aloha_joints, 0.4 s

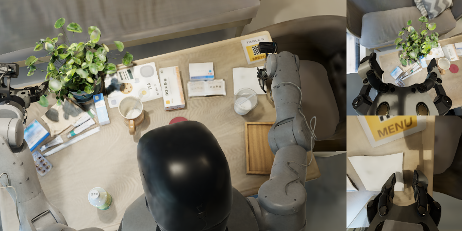R joints -34 -59 64 -27 -51 -3 59, 523 -484 9, 22 -5 -97, -22 -98 0, 45. L joints 56 -62 -101 -103 50 -14 -78, 559 359 381, 80 -18 -57, -24 -97 -3, 121. Camera -34 44 1607, 29 -7 -95, -24 -97 0
[0.976, -1.081, -1.760, -1.804, 0.879, -0.251, -1.355, 1.00, -0.593, -1.036, 1.117, -0.463, -0.886, -0.051, 1.028, 0.37]

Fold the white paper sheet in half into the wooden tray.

[0.976, -1.081, -1.760, -1.804, 0.879, -0.251, -1.355, 1.00, -0.592, -1.036, 1.117, -0.461, -0.886, -0.051, 1.027, 0.00]
